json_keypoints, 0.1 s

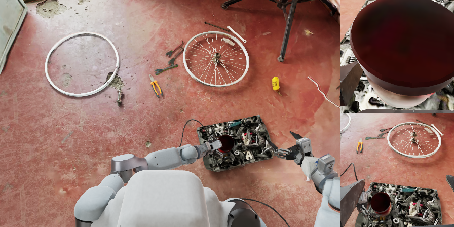R 304 -461 533, 76 29 -58, 37 -93 3, 101. L 357 -334 103, 31 -78 -54, -93 -37 0, 99. Camera 66 -6 1440, 34 0 -94, 2 -100 1
{"right": {"points": [212.6, -495.1, 602.3, 281.3, -404.3, 530.7, 326.7, -516.8, 534.6]}, "left": {"points": [319.4, -240.6, 167.9, 301.7, -356.6, 103.1, 412.4, -312.1, 103.2]}}

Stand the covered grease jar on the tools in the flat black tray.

{"left": {"points": [317.6, -240.6, 167.1, 318.4, -348.9, 102.2, 391.7, -319.7, 102.2]}}
